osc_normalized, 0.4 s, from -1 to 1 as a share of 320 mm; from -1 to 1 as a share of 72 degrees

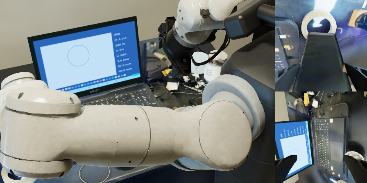R 295 -21 324, 54 -16 -82, -74 38 -56, 81. L 496 330 153, 51 -2 -86, 26 96 14, 74. Camera -260 623 922, 55 -54 -64, -70 -71 0

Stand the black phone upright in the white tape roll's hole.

[0.000, 0.000, 0.000, 0.000, 0.000, 0.000, -1.00, -0.003, 0.002, -0.016, 0.000, 0.000, 0.000, 0.19]
